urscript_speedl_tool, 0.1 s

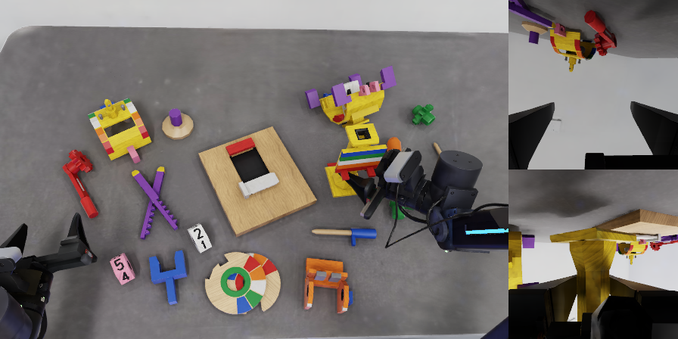R 192 615 370, -77 28 57, -60 -2 -80, 33. L -314 577 231, -9 22 97, -97 19 -14, 87. Camera 700, 2 86 51, 100 -2 0

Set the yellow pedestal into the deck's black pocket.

speedl(in_tool([0.000, 0.000, 0.000, 0.00, 0.00, 0.00]), a=5) # right
rq_move(255) # right
speedl(in_tool([0.000, 0.000, 0.000, 0.00, 0.00, 0.00]), a=5) # left
rq_move(0) # left
